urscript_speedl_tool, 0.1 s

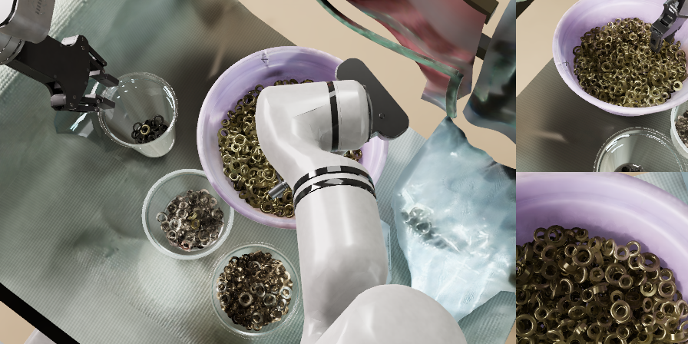R 74 728 162, 6 100 4, 60 0 -80, 31. L -185 605 255, 46 88 -3, -8 0 -100, 25. Camera 800, 1 97 25, 100 -1 0

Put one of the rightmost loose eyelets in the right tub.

speedl(in_tool([-0.004, -0.001, 0.010, 0.01, -0.01, -0.02]), a=5) # right
rq_move(255) # right
speedl(in_tool([0.000, 0.000, 0.000, 0.00, 0.00, 0.00]), a=5) # left
rq_move(153) # left
